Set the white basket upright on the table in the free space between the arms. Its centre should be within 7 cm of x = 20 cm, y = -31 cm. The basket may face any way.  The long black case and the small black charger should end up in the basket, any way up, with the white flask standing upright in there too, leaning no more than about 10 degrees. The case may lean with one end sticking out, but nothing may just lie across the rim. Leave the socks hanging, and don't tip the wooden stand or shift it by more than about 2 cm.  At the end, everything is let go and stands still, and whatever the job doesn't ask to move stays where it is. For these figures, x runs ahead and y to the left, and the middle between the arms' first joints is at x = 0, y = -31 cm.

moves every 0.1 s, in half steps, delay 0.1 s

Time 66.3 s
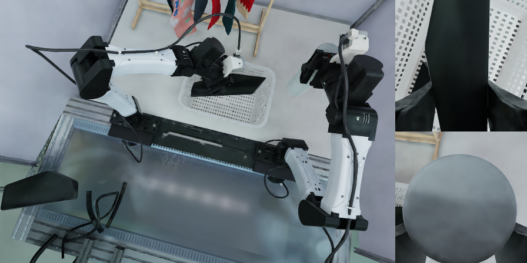C575 R587645342509538592599500490070 L523693348571570508512498401056

L513570509508494490490
L511558512506494490490
L507554513506494490490
L503544512504494493490
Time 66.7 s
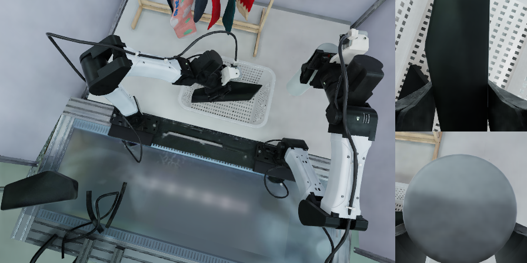C575 R587645342509538592599500490070 L524705347572569508511499401055

L500538508505494495490
L498524509503494497490
L494520508502494500490
L491516506502494501490
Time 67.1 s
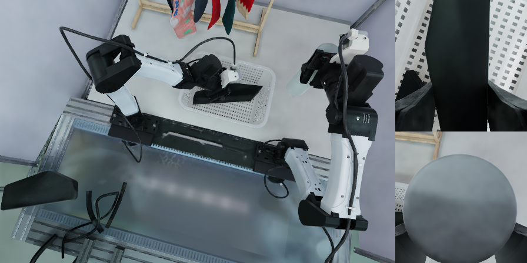C575 R587645342509538592599500490070 L525709348574566509511500401055

L491516504500494502490
L489516505500494502490
L489516505500494502490
L491514504
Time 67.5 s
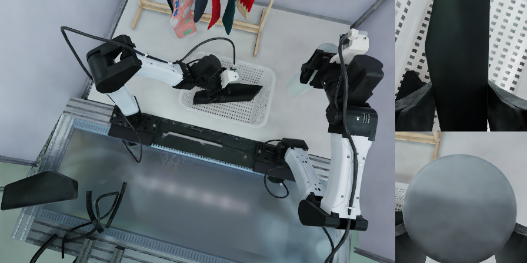C575 R587645342509538592599500490070 L525709348575566509512500401055

L491512504
L490512502
L490512500
L490512500
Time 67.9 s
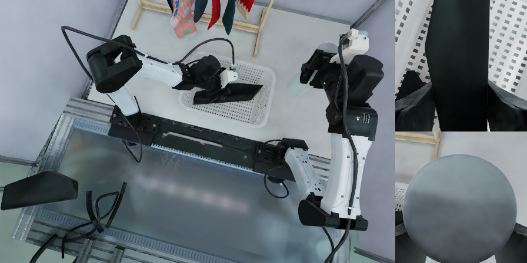C575 R587645342509538592599500490070 L525709348576565510513500401055

L490512500
L489512499
L492510500
L491510498
L491510498
L492510500
L492510500
L492510500
L492510500499498504519
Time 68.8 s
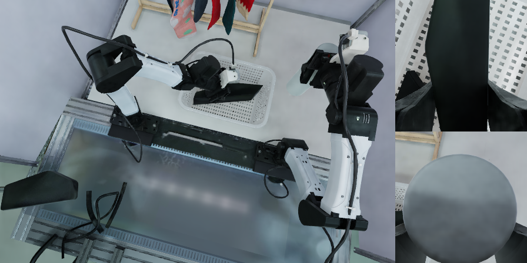C575 R587645342509538592599500490070 L525709348576564510513500401055

L492510500499498504519
L492510500499500504518
L501496496
L514476499502504491500
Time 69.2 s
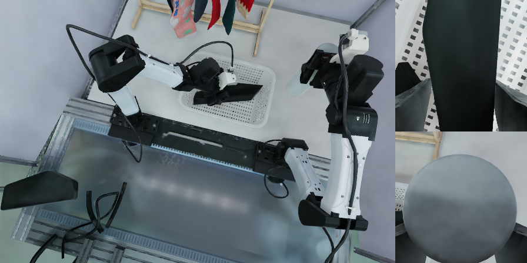C575 R587645342509538592599500490070 L522714348571570511515501401073

L521470501503504487500
L521470501503504487500
L515438501503504487500
L506408500503504487500
L490366502501502489500
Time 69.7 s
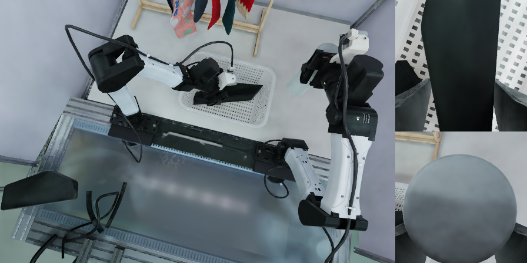C575 R587645342509538592599500490070 L521712348571569511515501401073

L475344506500500494500
R467502502500486500490 L449354517500494500500
R437504505500472500490 L423380521496490507500
R395508501500452500490 L393424541493480514500
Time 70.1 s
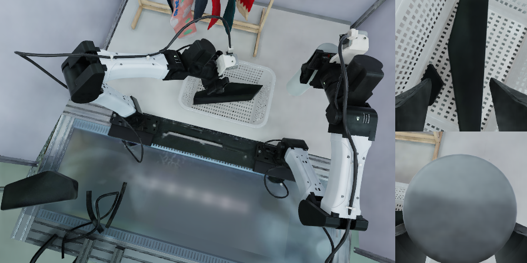C575 R585646342507538592600500492070 L520686351578561516519502402073

R369510495500440500490 L378450557492470516500
R360510483500436500490 L361470572491460515506
R359508473500436502490 L352476576492454510506
R370512464502440501490 L342478570496450507508
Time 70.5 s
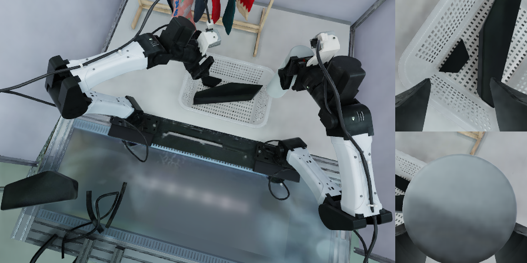C575 R565648341478540589597500524070 L501676363571564530539501408077

R380518458502442501490 L338480561497446505500
R405536460502454501490 L335488539495446505506
R424548461503462503490 L331496524493442504500
R452568473505476503490 L354510501491452504500
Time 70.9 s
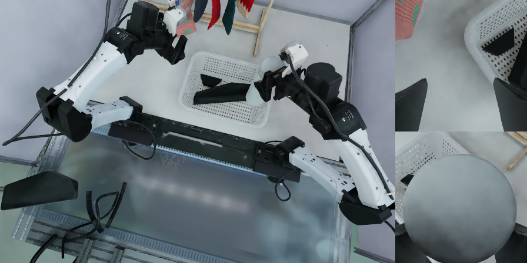C575 R547654335453542578585500552070 L475670376557562554568501427084

R467578482505484505490 L381518486489460505500
R480582493505492505490 L437524479487482505500
R485580499506494507490 L475524482487496505500
R488564503508496506490 L499524486488506503500
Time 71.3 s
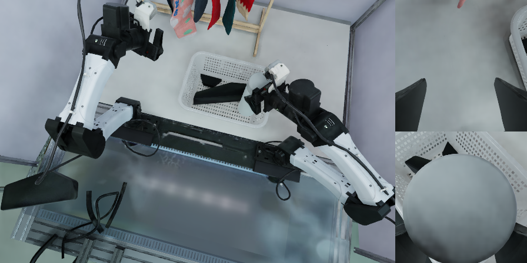C575 R543671331447544573581500559070 L456668376542562566584501446085

R489552505510496508490 L503518489492506502500
R489534505510498508490 L504516493494506501500
R489524505510498508490 L502516493494506501500
R489512505508498506490 L503514495494506501500
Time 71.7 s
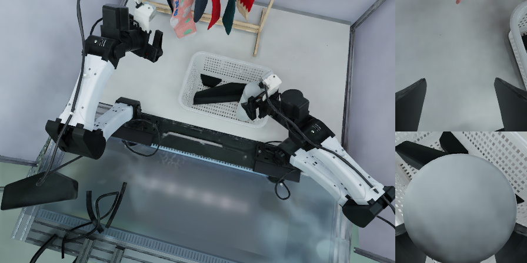C575 R544683331447544573581500559070 L456669375542563565584501445085

R489506505508498506490 L501510498
R490504500505498505490 L500506500
R493502498
R495504495
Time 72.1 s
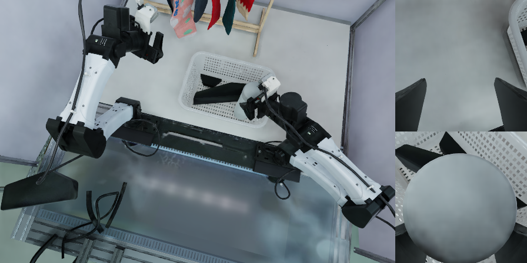C575 R543684332446539574581500559070 L456671375543565562582500443085

R497504495
R495504495
R495504495
R497504497
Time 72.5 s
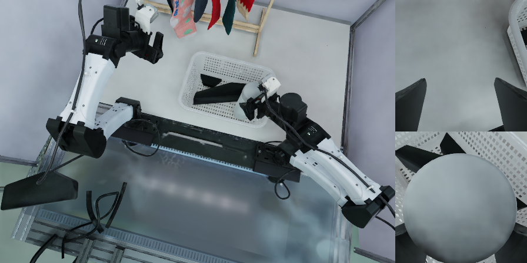C575 R542684332445538574580500560070 L456671375543565562582500443085

R500504498
R501504498
R501504498
hold
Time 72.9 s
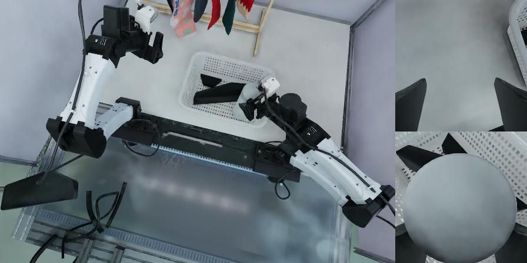C575 R542684332444538574580500560070 L456671375543565562582500443085

hold
R500504500
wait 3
R500500498498498500519
R500500498498498499519
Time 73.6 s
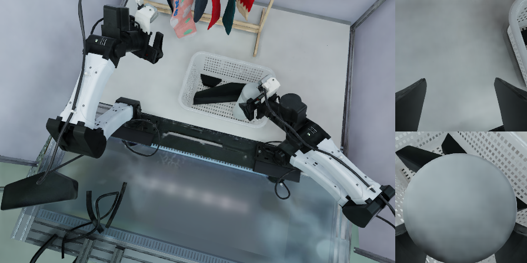C575 R542684332445538574580500560070 L456671375543565562582500443085

R500500498498498499518
R504504499
R503506497
R503506497
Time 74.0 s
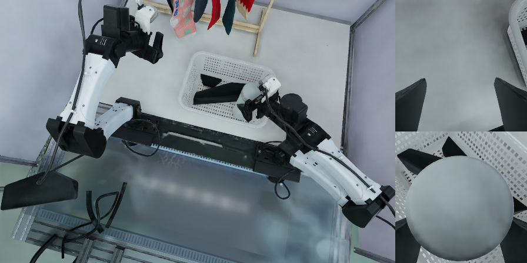C575 R542683332444536574580500560087 L456671375543565562582500443085

R503506497
R506490492
R512476489
R516450482
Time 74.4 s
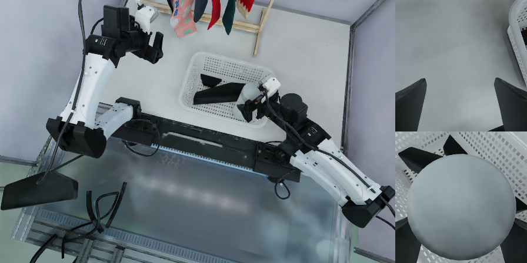C575 R542683331444538574580501561087 L456671375543565562582500443085

R520434474
R525422469
R527422467
R527418467495500495500
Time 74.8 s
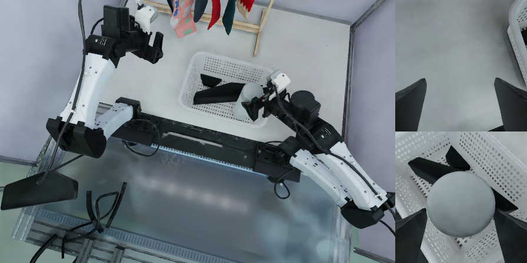C575 R544670329443535574580501560087 L456671375543565562582500443085

R527416467494500493500
R524430471492500492500
R519448477492500492500
R514486482489500490500
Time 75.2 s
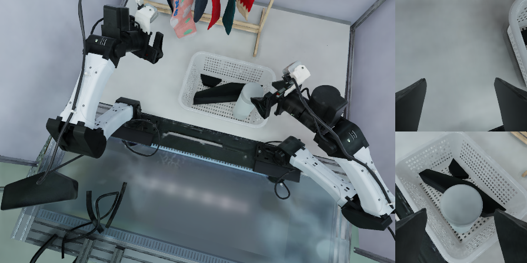C575 R547653325443532575580501560087 L456671375543565562582500443085

R511508487491500490500
R508518492492500492500
R507514494494500493500
R506508499
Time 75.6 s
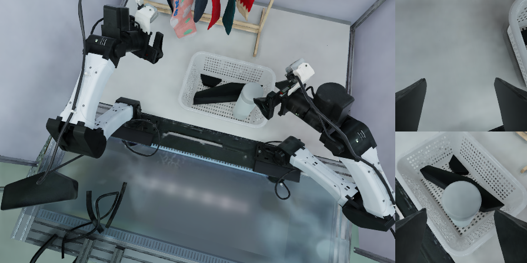C575 R548652323443536574580501560087 L456671375543565562582500443085

R504506499
hold
hold
hold
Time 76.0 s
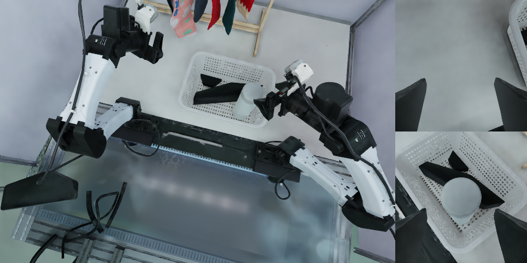C575 R548653323444538573580501560087 L456671375543565562582500443085

hold
hold
hold
hold
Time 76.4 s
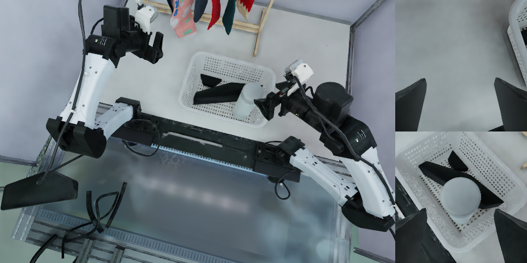C575 R548653323444538573580500561087 L456671375543565562582500443085

R468496485498486500494
R435496471498470499494
R393494442495448495486
R374494424492440494490
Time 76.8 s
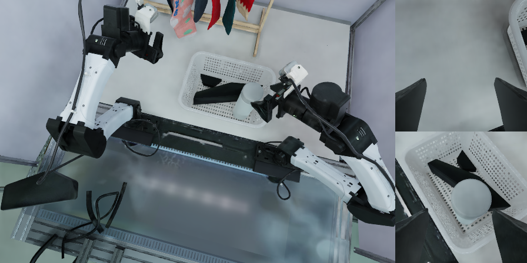C575 R542653319436540565571499570081 L456671375543565562582500443085

R372490414493444496484
R373488410495450497490
R371488413496460501484
R368488417496468501489
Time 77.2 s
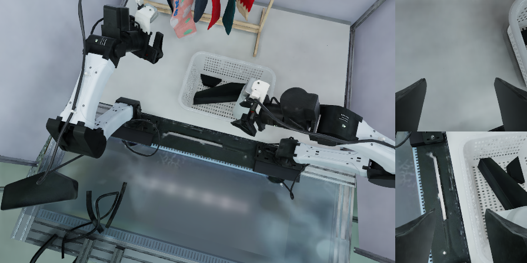C575 R522654303420550535539498592062 L456671375543565562582500443085

R363496421495478503484
R359502422495484503490
R359512415495486505485
R363518413496488507490
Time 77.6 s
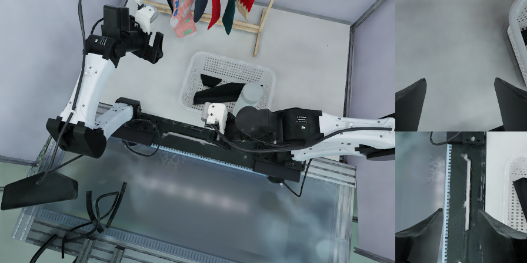C575 R501660289421558517519498598044 L456671375543565562582500443085

R371520404496490509486
R377526397496492509491
R386534390496494509487
R392538389496494509492
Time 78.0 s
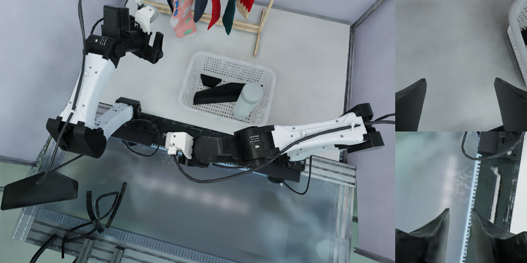C575 R482669273423563507507498600028 L456671375543565562582500443085

R392540397496498509490
R389538402496500509494
R383538412496502509492
R381540420496504509495
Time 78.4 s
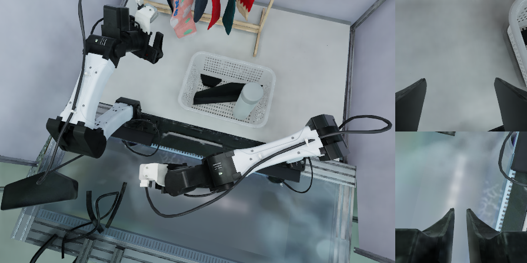C575 R467680256425566502500497600017 L456671375543565562582500443085

R381548429496506507494
R385556434496508507500
R391570436495508505500
R400580436497506505500
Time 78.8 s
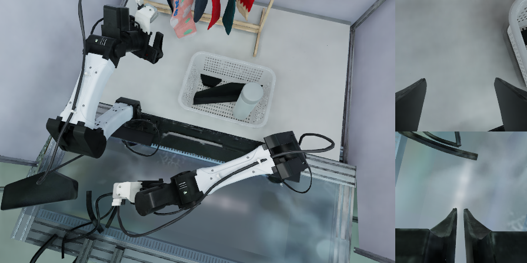C575 R448692246425567501499498600011 L456671375543565562582500443085

R422574445497506503500
R438562451497506505500
R465526467498508507500
R480494478496508509500
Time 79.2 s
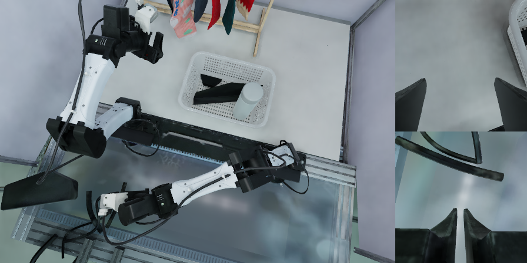C575 R436708239428569500498498600011 L456671375543565562582500443085

R490476486497508511500
R491472488497508511500
R491472490497508511500
R493474489498508509500
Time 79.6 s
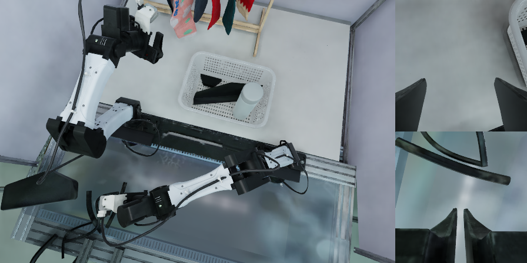C575 R435709238428569500499498600011 L456671375543565562582500443085

R493474489498506509500
R496478491498504507500
R497482497
R499486502
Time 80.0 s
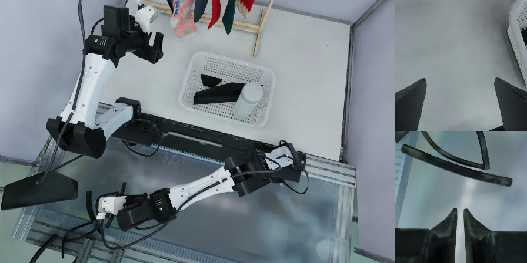C575 R435708236426567502501499600011 L456671375543565562582500443085

R499488504
R499488504
R501490504
R500490502
R500490502
R500490502
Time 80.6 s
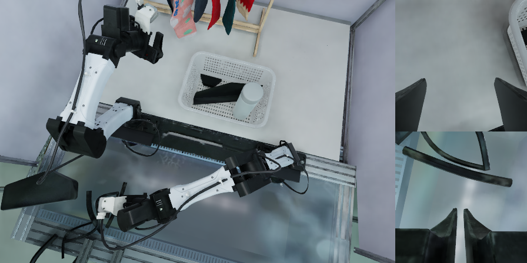C575 R434707236425566502502499600011 L456671375543565562582500443085

R501494504
hold
R501506504
R502508501
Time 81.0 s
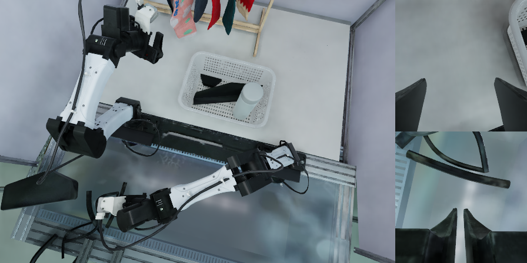C575 R434705236424565502502500600011 L456671375543565562582500443085

R502508501
R502508501
R502508501
R502508500
R499520502
R493530506
R488544509
R483560513
R481574515
R482588517502498493500
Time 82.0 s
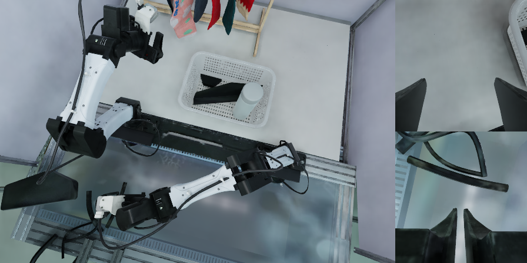C575 R432704237423563501503501600011 L456671375543565562582500443085

R487594514504496491500
R490588511504496493500
R491570506503494495500
R491558504503494495500
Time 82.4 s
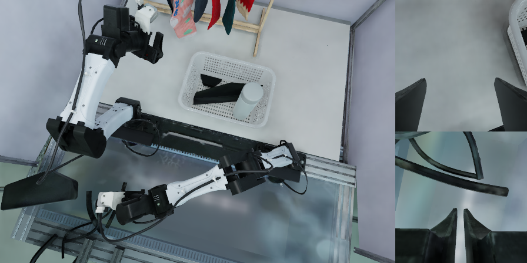C575 R430711239424564502503500600011 L456671375543565562582500443085

R495554503503496495500
R499558502502496493500
R500556502502496493500
R500552502502496493500
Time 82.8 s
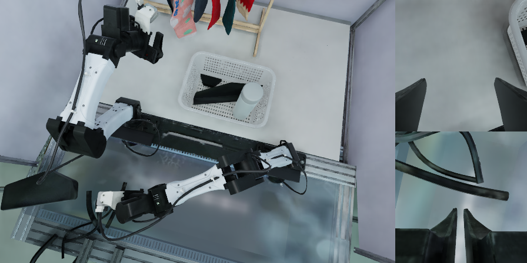C575 R429712239423563502503501600011 L456671375543565562582500443085

R497552505504496493500
R496554509504496491500
R491548515504498491500
R483530516503498495500
